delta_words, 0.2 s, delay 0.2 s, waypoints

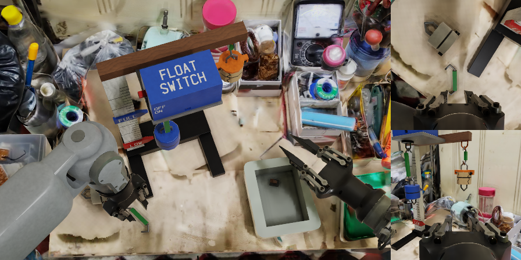R 179 944 334, -72 14 68, 69 0 73, 31. L -118 1096 234, 19 97 -14, 68 -3 73, 30. Camera 1148, 0 93 36, 100 0 0

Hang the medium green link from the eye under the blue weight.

R left 1 up 2 away 1 tipaway 0 open 1 L left 3 down 6 tipnear 2 ccw 1 open 1
